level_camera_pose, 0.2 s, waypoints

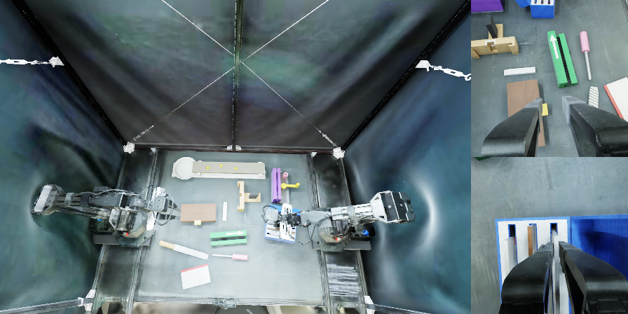R 198 1153 224, -44 90 8, 18 0 98, 4. L -205 938 219, 76 65 -4, -6 1 -100, 18. Camera 1239, 1 90 44, 100 -2 0
R549788306456590508518500598004 L449734305576565496494501400018

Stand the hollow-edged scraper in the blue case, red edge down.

R550791306459591508517500599018 L449735305576565497495501400018
